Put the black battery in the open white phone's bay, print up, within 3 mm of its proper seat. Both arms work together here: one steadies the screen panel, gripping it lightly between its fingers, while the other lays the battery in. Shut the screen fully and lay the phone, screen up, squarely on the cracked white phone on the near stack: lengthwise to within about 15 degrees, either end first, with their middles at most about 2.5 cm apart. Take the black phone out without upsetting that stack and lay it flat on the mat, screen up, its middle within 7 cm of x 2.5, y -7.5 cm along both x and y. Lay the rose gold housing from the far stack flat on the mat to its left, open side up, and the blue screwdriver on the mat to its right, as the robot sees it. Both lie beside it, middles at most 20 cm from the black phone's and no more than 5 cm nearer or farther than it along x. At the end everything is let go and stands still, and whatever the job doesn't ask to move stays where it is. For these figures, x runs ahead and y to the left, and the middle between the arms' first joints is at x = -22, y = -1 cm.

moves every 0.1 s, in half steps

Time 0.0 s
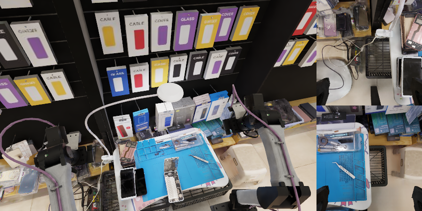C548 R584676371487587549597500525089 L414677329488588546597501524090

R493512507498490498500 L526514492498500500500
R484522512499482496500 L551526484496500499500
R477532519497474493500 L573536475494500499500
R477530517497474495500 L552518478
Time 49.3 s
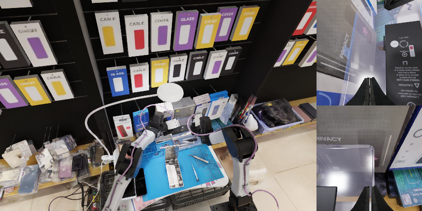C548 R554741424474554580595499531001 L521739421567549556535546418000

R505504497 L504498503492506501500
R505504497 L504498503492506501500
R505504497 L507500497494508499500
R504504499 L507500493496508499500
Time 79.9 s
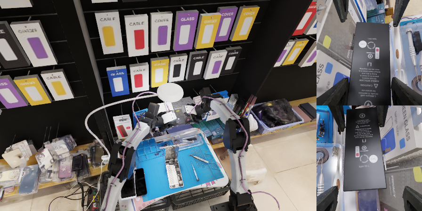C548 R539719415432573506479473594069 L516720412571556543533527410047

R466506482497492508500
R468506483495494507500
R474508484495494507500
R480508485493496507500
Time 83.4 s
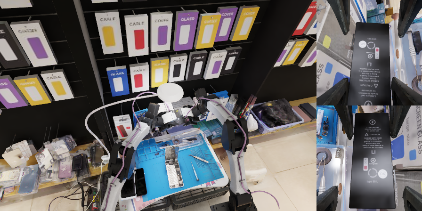C548 R535721413437578506472471592069 L516720412571556543533527410047

R498496502
R500496502
R500496502
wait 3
R500500500500500502492
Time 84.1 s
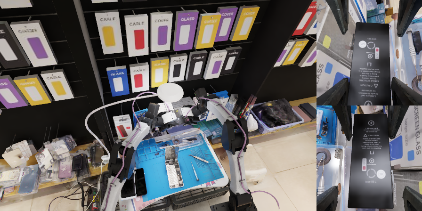C548 R535720413437578506472470591069 L516720412571556543533527410047

R500500500500500502492
R500500500500500502492
hold
hold
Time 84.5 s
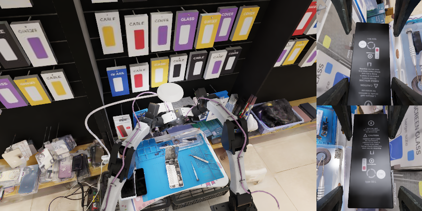C548 R535720413437578506472470591059 L516720412571556543533527410047

hold
hold
hold
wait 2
R500502498500500500492
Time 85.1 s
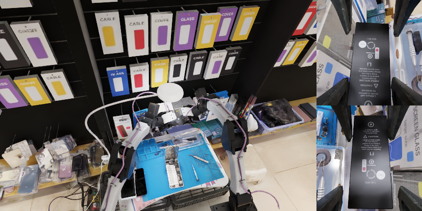C548 R535720413437577506472470591057 L516720412571556543533527410047

R500504498500500500492
R500504498500500500484
R500502502500500500484
R500502502500500500484
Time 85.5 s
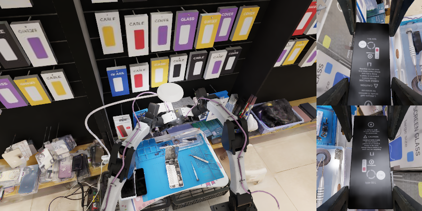C548 R535720413437577506472470591046 L516720412571556543533527410047

R500502500498500500484
R500502500498500500492
R500502500500500500492
R500502500500500500492
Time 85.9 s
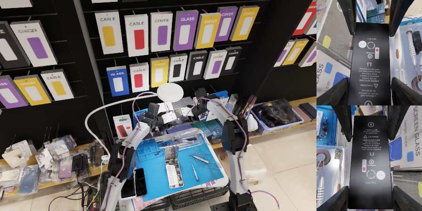C548 R535720413437577506472470591046 L516720412571556543533527410047

R500502500
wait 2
L500498500500500498516
L500500500500500500516
L500500500500500500511
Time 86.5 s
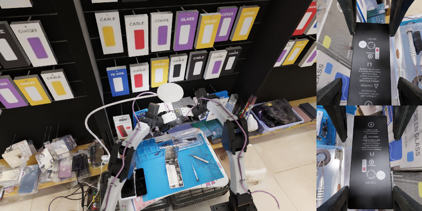C548 R535720413437577506472470591046 L516720412571556543533528410061

hold
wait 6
R526500490 L487484492
R552500480 L474470486
R562496465500510502490 L457460463497502495500
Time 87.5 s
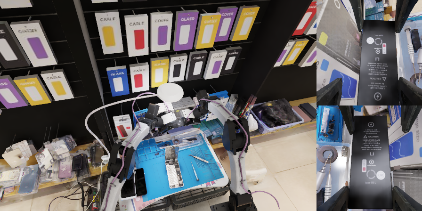C548 R537722411437578504472473592046 L515722411570557542533526409061

R563482463503522505490 L443444448495506491500
R541472470507522505490 L449438451498508488500
R517470482509526507490 L455440450499512484495
R504478490509530507490 L459456437495516481495
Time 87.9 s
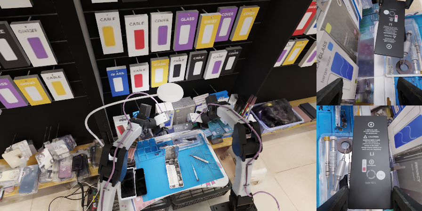C548 R547721402437577510484475595046 L505716403573557539533520408058

R503490484503534509490 L460470423491518480495
R503488484503538509490 L458470418489518480495
R502484490505540507490 L458462420491520478495
R501482492505540505490 L464460421491520478495
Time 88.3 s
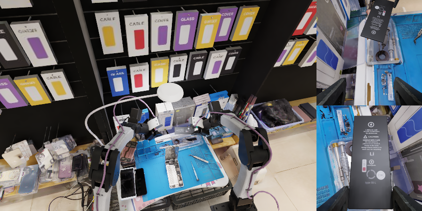C548 R548722394437575518501478597046 L497715392579553530530510405051

R501484492505542505490 L474472411491520478495
R504486490505544505490 L483486402489520480495
R505488495503540505490 L494492410489518482495
R505486493503544505490 L509496418493516483495
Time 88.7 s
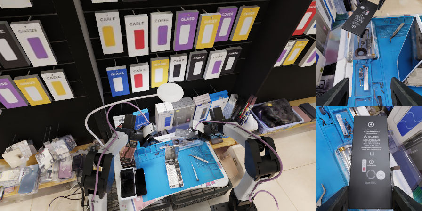C548 R548721388439574527519480596046 L494715379584549521524501403044

R506486489505550505490 L519502420495514483495
R506490491505542505490 L518502436498510486495
R506486489505544505490 L526502437498508488495
R508484489505550507490 L536504437500508486495
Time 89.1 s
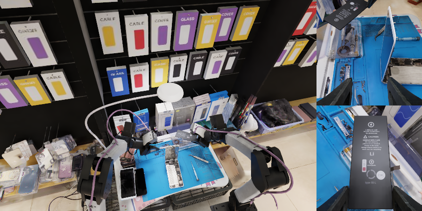C548 R548722381443574536536483592046 L495719368587547517521497402037

R507488493505542505490 L531500446500508488495
R509488483505546505490 L521490471500506490495
R511488480505552505490 L511480496504502490495
R511496457503558507490 L504480499501502492495
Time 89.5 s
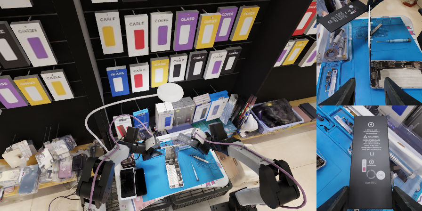C548 R548723374449574543550486585046 L499721363588545515518497402031

R512494449503562509490 L505484495501502494495
R514490478507552507490 L503486492499502494495
R516494478507550507490 L503488494
R515500470505550507490 L501492494
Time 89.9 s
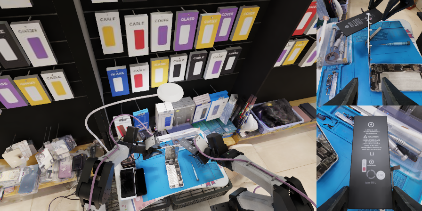C548 R548724362457574552568489572046 L499718363589542515518497402025

R511504453505550505490 L501498496
R512502447505550507490
R520504449503554505490
R523510445501556504490
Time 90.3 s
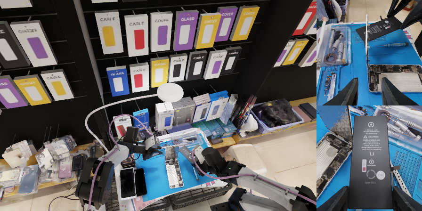C548 R546726348462574555577492563046 L500718363590542514517496402025

R525506468504548503490
R527506468506550503490
R528506464507554505490
R519508444507552505490
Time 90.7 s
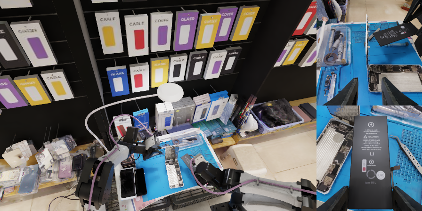C548 R545729337469576557585495553046 L500718363590542514517496402025

R523502469509548506490
R510502485511554506490
R492498497513554510490
R471492491514546512490
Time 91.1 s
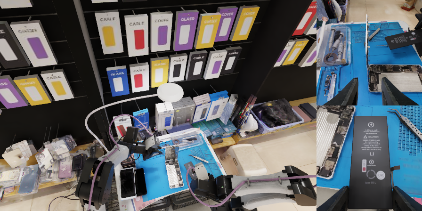C548 R546735329482579558592492539046 L500718363590542514517496402025

R470486499516540517490
R470480511517534519490
R469480519518528517490
R466482521518522513490
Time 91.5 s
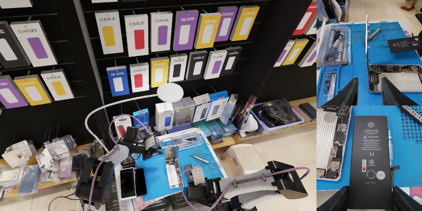C548 R543737327488579560597495526046 L500718363590542514517496402025

R466482521518516511490
R467480519519512509490
R467480519517510509490
R465480519517510509490
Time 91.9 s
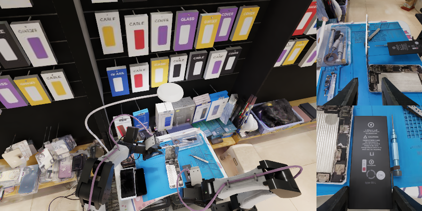C548 R540738327490579561598496521046 L500718363590542514517496402025

R467482519517510509490
R473482520517508507490
R479480519517506507490
R483478520517504507490
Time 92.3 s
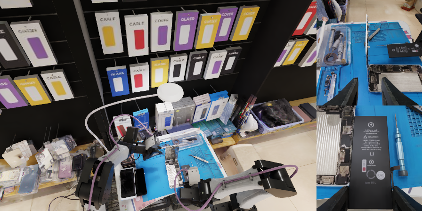C548 R538738327491579561598497518046 L500718363590542514517496402025

R483476520517502507490
R483476518517502505490
R485476518517502505490
R487478518517502505490
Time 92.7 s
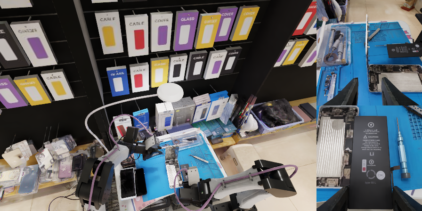C548 R537737328490577563598498518046 L500718363590542514517496402025

R494486515514502502490
R498490512510502500490
R499494506
R500496502
